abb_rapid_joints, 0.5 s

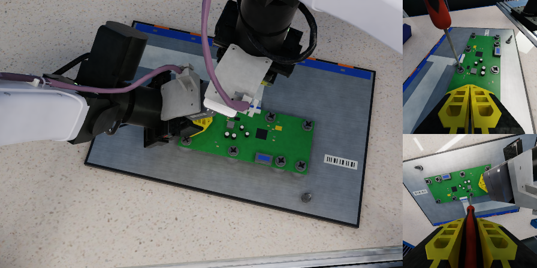R joints 38 110 102 -79 0 -112, 287 -66 159, 4 3 -100, 46 89 5, 18. L joints -30 108 48 10 44 45, 271 -9 44, 0 -83 -55, -100 5 -8, 0. Camera -19 31 711, 37 -5 -93, -8 -100 2
T_ROB_R: MoveAbsJ [38.0,109.7,102.0,-78.8,0.3,-112.4], vmax, fine, tool0;
T_ROB_R: g_MoveTo 18.3;
T_ROB_L: MoveAbsJ [-29.7,108.4,47.9,10.5,44.1,45.3], vmax, fine, tool0;
T_ROB_L: g_MoveTo 0.0;

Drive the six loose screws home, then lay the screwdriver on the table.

T_ROB_R: MoveAbsJ [38.2,110.6,101.8,-78.0,0.3,-113.2], vmax, fine, tool0;
T_ROB_R: g_MoveTo 0.0;
T_ROB_L: MoveAbsJ [-30.1,109.9,46.8,7.2,42.4,45.6], vmax, fine, tool0;
